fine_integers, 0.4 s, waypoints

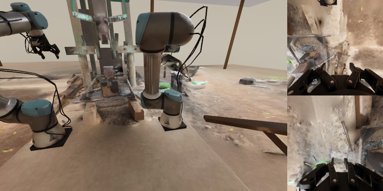R 437 -359 301, 35 -4 -94, 10 100 0, 41. L 374 437 443, 47 1 -88, -1 100 0, 88. Camera -621 -60 501, 91 -18 -38, -20 -98 -1
43723,-35878,30078,1378,27790,-260,4135,37430,43714,44332,-59,26507,60,8760

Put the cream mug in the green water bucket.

49727,-27828,13501,2534,29092,-208,4147,37430,43714,44332,-59,26507,60,8760
